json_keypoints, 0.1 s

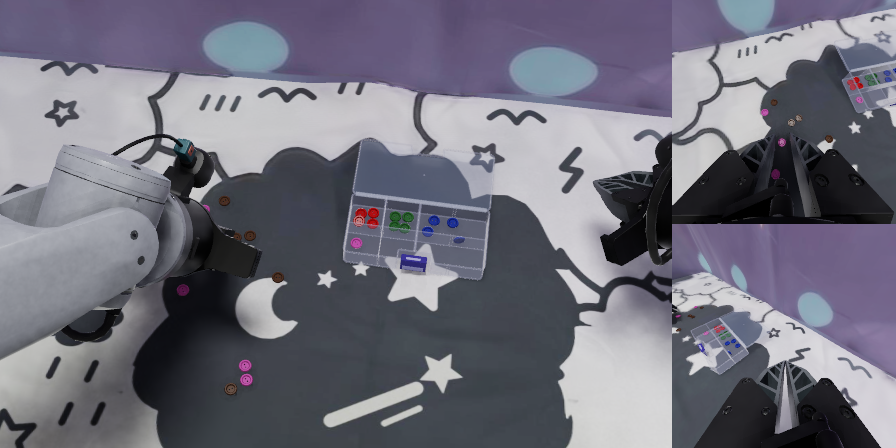R 574 -265 73, 62 48 -62, 61 -79 0, 0. L 518 89 26, 44 -14 -88, -31 -95 0, 17. Camera 89 -54 842, 49 3 -87, 6 -100 0
{"right": {"points": [499.8, -323.2, 147.0, 567.9, -257.2, 72.7, 580.1, -273.0, 72.7]}, "left": {"points": [464.1, 105.4, 132.2, 511.7, 70.7, 25.9, 523.3, 106.4, 26.1]}}

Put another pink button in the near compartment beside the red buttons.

{"right": {"points": [499.7, -323.2, 146.8, 567.9, -257.3, 72.6, 580.1, -273.1, 72.5]}, "left": {"points": [461.2, 107.3, 126.5, 508.4, 72.2, 20.2, 520.3, 108.7, 20.3]}}
